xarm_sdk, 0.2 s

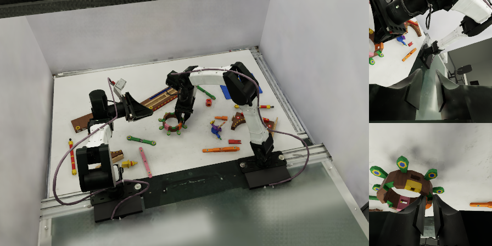R 269 -20 58, 4 8 -100, -43 -90 -9, 12. L 194 126 244, 20 -98 -6, -46 -15 88, 24. Camera -595 162 1148, 61 -14 -78, -22 -98 0
right.set_servo_cartesian([269.4, -20.5, 58.2, -175.0, -0.2, -25.8])
right.set_gripper_position(116)
left.set_servo_cartesian([194.3, 125.5, 243.5, 94.0, -28.7, 9.6])
left.set_gripper_position(237)

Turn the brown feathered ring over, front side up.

right.set_servo_cartesian([258.7, -32.8, 31.3, -179.5, 0.2, -25.4])
right.set_gripper_position(0)
left.set_servo_cartesian([194.2, 125.5, 243.3, 94.1, -28.5, 9.6])
left.set_gripper_position(234)
